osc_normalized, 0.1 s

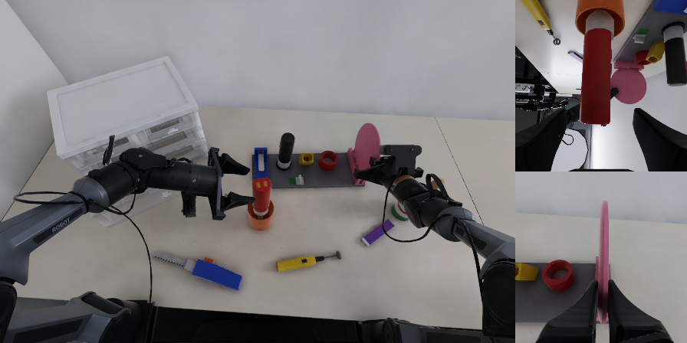R 410 -302 146, 85 8 -52, 9 -100 0, 8. L 267 39 224, 19 -85 -50, 97 22 -2, 68. Camera 3 -2 709, 53 3 -85, 7 -100 1

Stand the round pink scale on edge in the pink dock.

[0.005, 0.003, -0.003, 0.001, -0.004, 0.000, 1.00, 0.000, 0.000, 0.000, 0.000, 0.000, 0.000, -0.40]
